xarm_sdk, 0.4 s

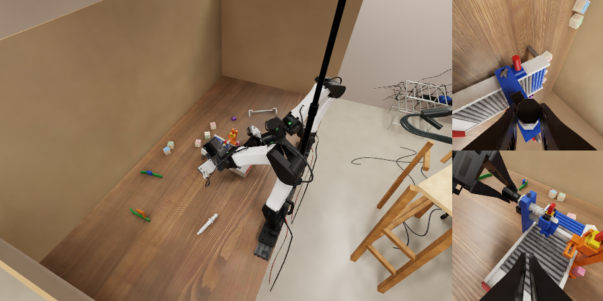R 251 0 158, 80 42 -44, 52 -84 14, 5. L 355 112 144, 53 -55 -65, 76 -5 65, 22. Camera -65 832 1046, 31 -62 -72, -90 -44 0
right.set_servo_cartesian([250.7, -0.5, 158.4, 162.3, -62.8, 47.6])
right.set_gripper_position(48)
left.set_servo_cartesian([354.7, 111.6, 144.1, 134.9, 22.6, 65.0])
left.set_gripper_position(206)

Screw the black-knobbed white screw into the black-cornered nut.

right.set_servo_cartesian([250.8, -0.7, 158.5, 162.4, -62.7, 47.5])
right.set_gripper_position(43)
left.set_servo_cartesian([361.1, 112.2, 147.2, 156.1, 29.5, 75.3])
left.set_gripper_position(0)
